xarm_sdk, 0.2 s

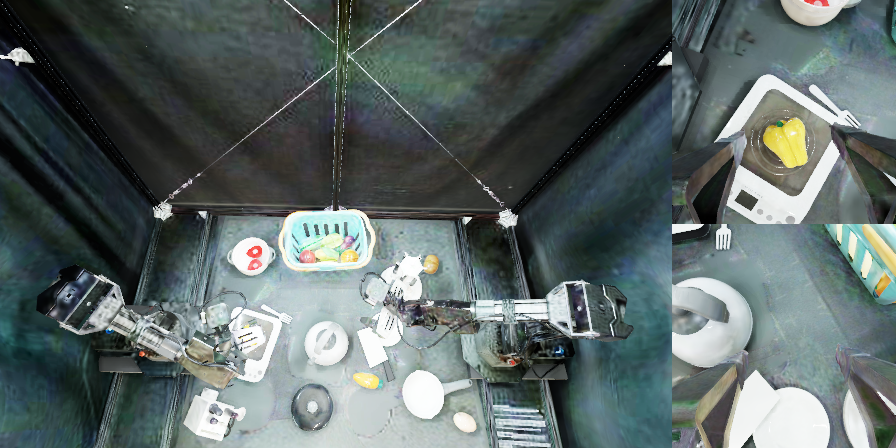R 80 -86 126, 25 63 -73, 91 -41 -4, 68. L 13 249 139, 58 15 -80, 35 -93 8, 68. Camera -170 9 1127, 45 -1 -89, 2 -100 2
right.set_servo_cartesian([80.4, -85.9, 126.4, -177.1, -42.9, 64.0])
right.set_gripper_position(850)
left.set_servo_cartesian([12.6, 249.4, 138.7, 174.0, -36.3, 24.2])
left.set_gripper_position(845)

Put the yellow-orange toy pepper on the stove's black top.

finish()
